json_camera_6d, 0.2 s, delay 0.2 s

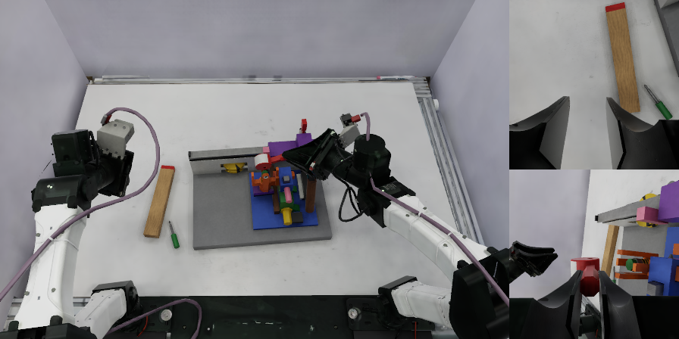R 84 -33 866, -72 -44 53, 40 37 84, 16. L -314 18 870, 9 -23 97, 95 30 -2, 38. Camera 954, 0 -52 -86
{"right": {"position": [0.084, -0.033, 0.866], "rotation": [0.567, -0.819, 0.090, 0.398, 0.367, 0.841], "gripper": 0.016}, "left": {"position": [-0.314, 0.018, 0.870], "rotation": [0.285, -0.927, -0.244, 0.955, 0.298, -0.016], "gripper": 0.038}}

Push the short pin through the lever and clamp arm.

{"right": {"position": [0.086, -0.034, 0.869], "rotation": [0.591, -0.806, 0.020, 0.383, 0.303, 0.873], "gripper": 0.000}, "left": {"position": [-0.322, 0.021, 0.867], "rotation": [0.170, -0.967, -0.189, 0.980, 0.187, -0.074], "gripper": 0.038}}
